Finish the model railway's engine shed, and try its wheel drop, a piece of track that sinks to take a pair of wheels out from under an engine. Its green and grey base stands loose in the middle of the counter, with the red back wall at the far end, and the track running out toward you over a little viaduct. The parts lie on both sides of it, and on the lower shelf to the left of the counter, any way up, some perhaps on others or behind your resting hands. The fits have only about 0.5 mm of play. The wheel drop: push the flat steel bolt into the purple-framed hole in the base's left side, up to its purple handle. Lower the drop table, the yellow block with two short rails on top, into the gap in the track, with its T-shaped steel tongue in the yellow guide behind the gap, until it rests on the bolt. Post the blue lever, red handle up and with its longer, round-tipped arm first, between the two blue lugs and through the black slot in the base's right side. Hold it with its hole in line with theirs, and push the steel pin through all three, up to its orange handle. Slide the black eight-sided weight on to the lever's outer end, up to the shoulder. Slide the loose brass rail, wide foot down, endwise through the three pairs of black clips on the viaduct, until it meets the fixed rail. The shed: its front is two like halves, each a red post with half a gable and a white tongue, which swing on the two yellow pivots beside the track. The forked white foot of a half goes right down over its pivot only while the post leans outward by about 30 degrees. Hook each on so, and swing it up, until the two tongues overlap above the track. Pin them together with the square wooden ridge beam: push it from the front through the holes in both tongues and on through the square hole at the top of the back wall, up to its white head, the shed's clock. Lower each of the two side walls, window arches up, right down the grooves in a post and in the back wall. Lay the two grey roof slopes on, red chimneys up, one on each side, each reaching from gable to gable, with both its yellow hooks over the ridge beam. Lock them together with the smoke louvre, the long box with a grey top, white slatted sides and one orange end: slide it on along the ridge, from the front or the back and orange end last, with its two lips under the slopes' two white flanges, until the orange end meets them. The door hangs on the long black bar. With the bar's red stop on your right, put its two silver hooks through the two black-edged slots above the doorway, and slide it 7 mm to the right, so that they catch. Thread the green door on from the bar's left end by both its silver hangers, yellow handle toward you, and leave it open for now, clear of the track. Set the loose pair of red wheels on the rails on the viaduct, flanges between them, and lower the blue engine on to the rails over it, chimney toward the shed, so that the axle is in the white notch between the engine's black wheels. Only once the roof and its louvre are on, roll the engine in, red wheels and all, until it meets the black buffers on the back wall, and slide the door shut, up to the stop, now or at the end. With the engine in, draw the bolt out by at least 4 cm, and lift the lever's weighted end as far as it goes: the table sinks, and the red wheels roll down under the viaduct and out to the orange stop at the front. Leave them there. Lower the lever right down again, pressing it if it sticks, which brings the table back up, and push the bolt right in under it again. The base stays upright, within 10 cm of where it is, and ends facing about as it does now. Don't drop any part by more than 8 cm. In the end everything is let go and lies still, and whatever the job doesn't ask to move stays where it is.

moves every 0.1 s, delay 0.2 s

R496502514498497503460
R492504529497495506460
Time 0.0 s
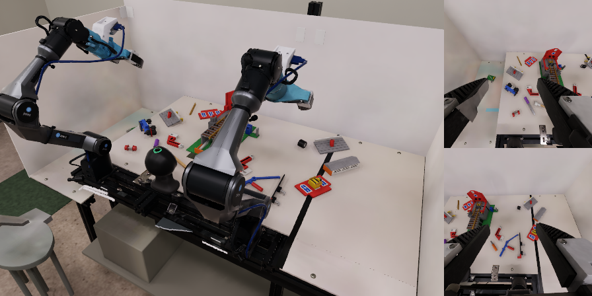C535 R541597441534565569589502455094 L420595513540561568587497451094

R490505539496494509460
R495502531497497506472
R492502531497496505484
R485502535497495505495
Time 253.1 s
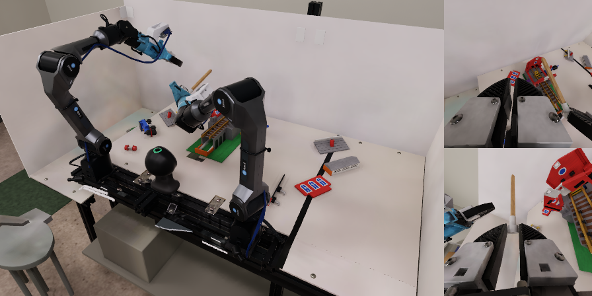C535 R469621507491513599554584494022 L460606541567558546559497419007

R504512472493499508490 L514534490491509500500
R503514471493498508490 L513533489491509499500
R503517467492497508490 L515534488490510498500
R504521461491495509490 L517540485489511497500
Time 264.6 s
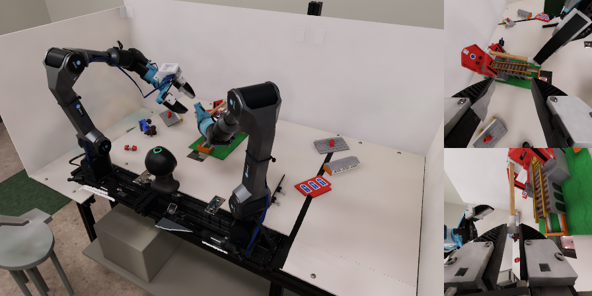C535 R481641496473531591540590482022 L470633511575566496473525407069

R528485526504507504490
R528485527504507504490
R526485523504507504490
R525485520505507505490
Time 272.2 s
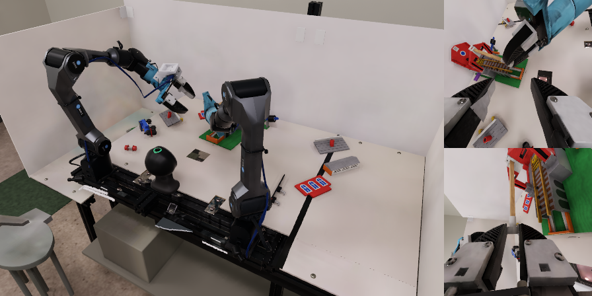C535 R488640513482531593535591477022 L470633511575566496473525407069

R508495498501503502490
R509496497502503502490
R509496497502503502490
R509495497502504502490
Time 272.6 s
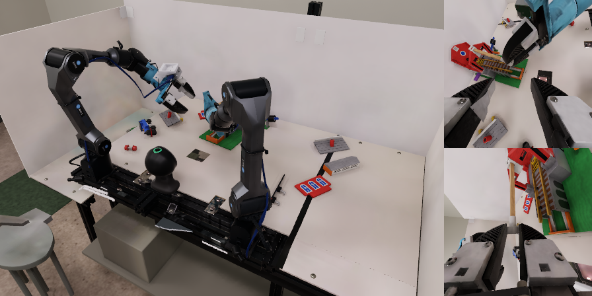C535 R488639513483530594533591477022 L470633511575566496473525407069

R509495497501504502490
R509495497501504502490
R509495497501503502490
R509496497501503502490
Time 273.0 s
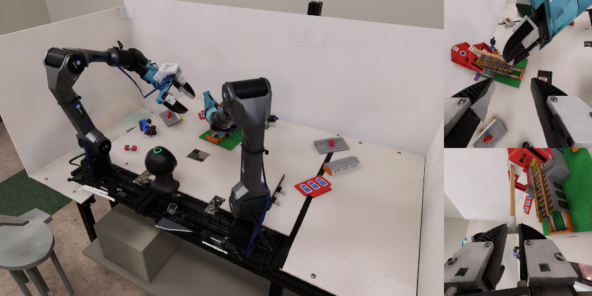C535 R489639512484529594533592477022 L470633511575566496473525407069

R509496497501504502490
R508496498501504502490
R508496498502504502490
R508497499502504502490
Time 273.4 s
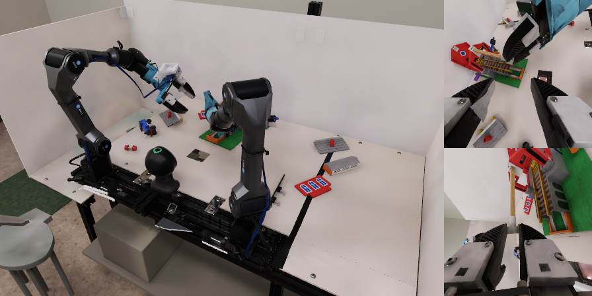C535 R489638512484529594532592477022 L470633511575566496473525407069

R507498500502504501490
R506499501501504501490
R505500501501503500490
R505500502501503500490
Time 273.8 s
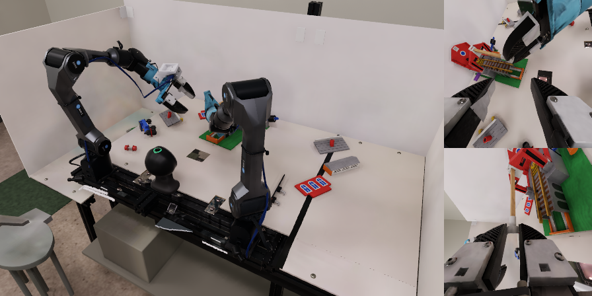C535 R489638512486528595531592477022 L470633511575566496473525407069

R505501502501503500490
R506502502
R508502503
R508502502502501500490
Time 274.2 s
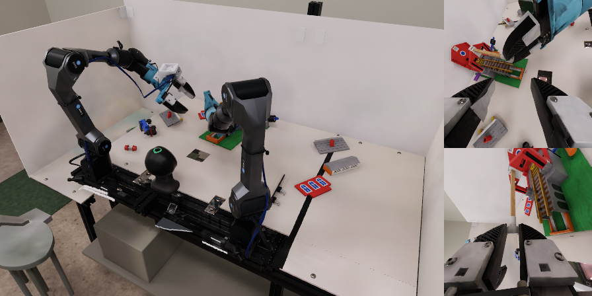C535 R489638512487528595530593477022 L470633511575566496473525407069

R509501502
R509501502
R508500503
R507500503
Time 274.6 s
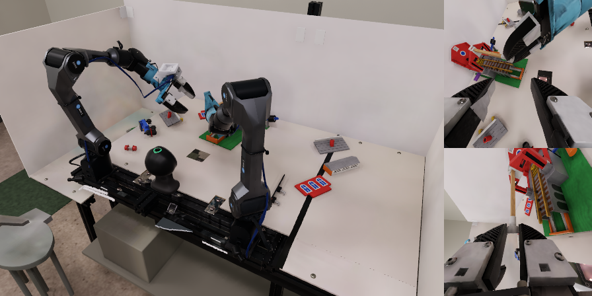C535 R490638511486527595531593478022 L470633511575566496473525407069

R508500503
R508500503
R507500503
R507500503
R507500503
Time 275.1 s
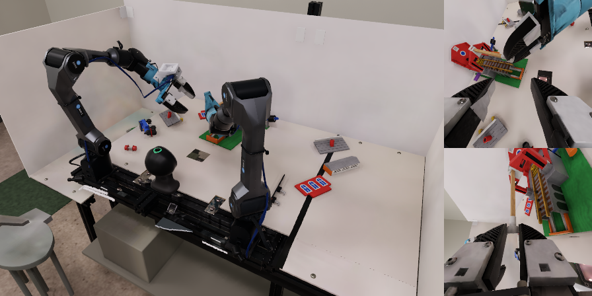C535 R490638511486527595531593479022 L470633511575566496473525407069

R507500503
R507500503
R507499503
R507500503
R507499503
R506499502
R506499502
R506499502
R507499502
R507500502500501500490
R508500502
R508499501
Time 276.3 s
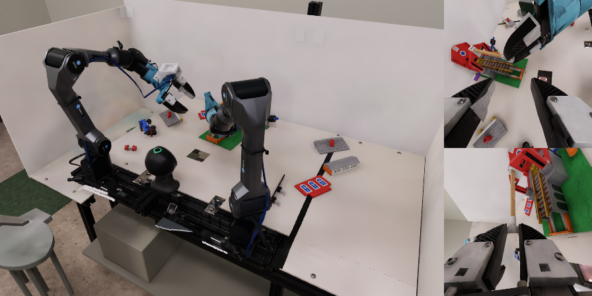C535 R490638511486526595531593479022 L470633511575566496473525407069

R508499501500500501490
R508498501
R509497502
R508496502
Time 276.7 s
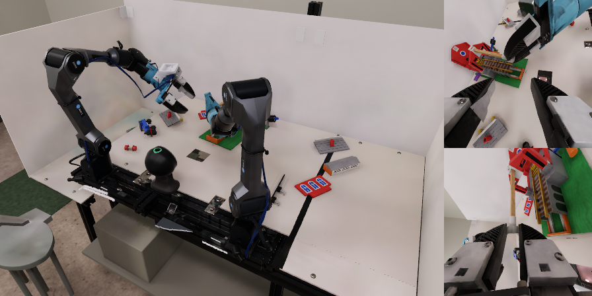C535 R490639511485527595533592480022 L470633511575566496473525407069

R508496502
R508495502499502502490
R507495503499502502490
R505495503499502502490
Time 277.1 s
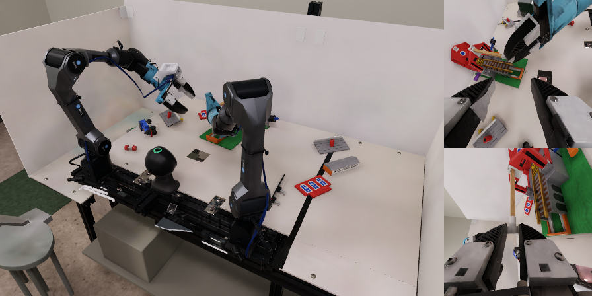C535 R490639511484527595533592480022 L470633511575566496473525407069

R505495504499503503490
R505495505499503503490
R504495505499504503490
R504495505499504503490
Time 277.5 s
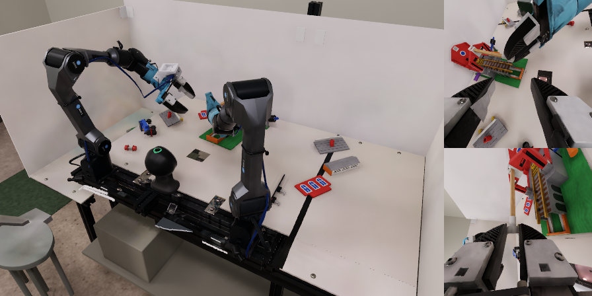C535 R490639511483528595533592479022 L470633511575566496473525407069

R504496504499504502490
R504496504499504502490
R505496505500504502490
R505496505500504502490
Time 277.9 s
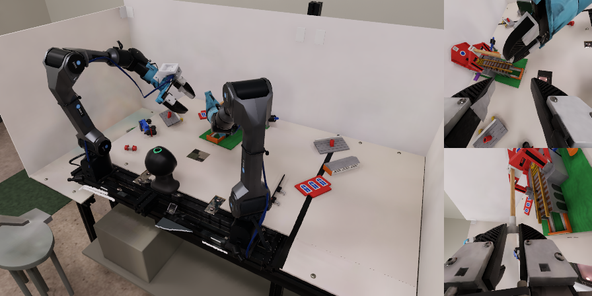C535 R490638512485528595532592478022 L470633511575566496473525407069

R505496505500503502490
R505496505499503502490
R506495505499503502490
R508495505500503502490
